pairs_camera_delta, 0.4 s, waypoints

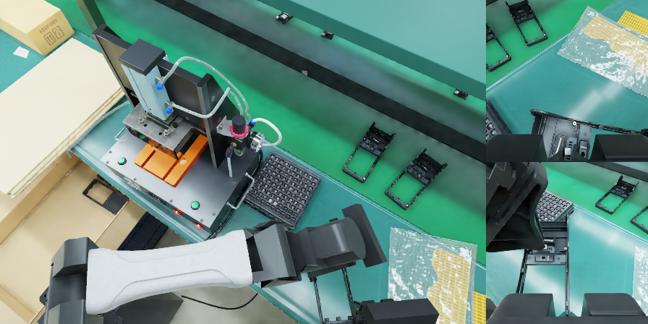R 215 282 559, -8 -43 90, 100 -6 6, 3. L 161 188 590, 65 17 74, 26 87 -42, 12. Camera 745, 0 -44 -90

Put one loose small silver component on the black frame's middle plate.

R: position x=-3 y=-1 z=-1 rotation rx=-0.1 ry=+0.0 rz=+0.0 grip=-3 | L: position x=-71 y=-32 z=-63 rotation rx=+0.1 ry=-0.9 rz=-5.0 grip=+1
